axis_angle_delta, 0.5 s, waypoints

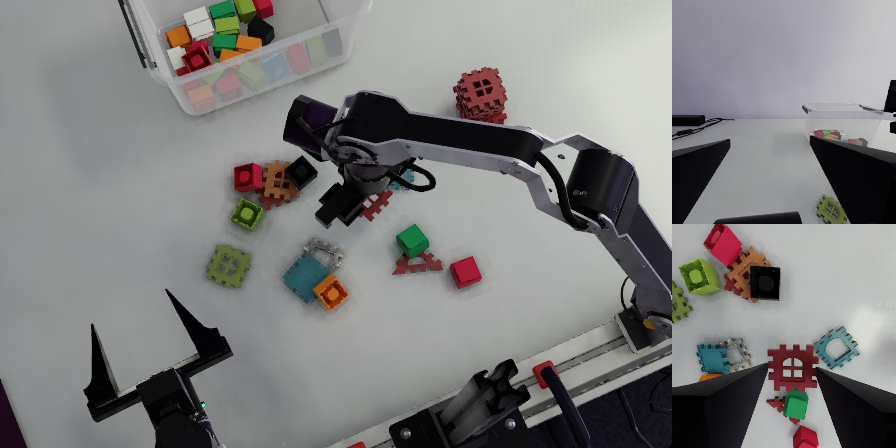R 297 -18 62, -1 -1 -100, 38 -92 1, 52. L 239 304 196, 100 5 -7, 5 -100 -2, 88. Camera -57 186 1381, 24 -11 -96, -41 -91 0

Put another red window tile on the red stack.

right position: 3.7 -11.0 7.1; rotation: 0.04 -0.08 -1.00 20.0; gripper: 3.4
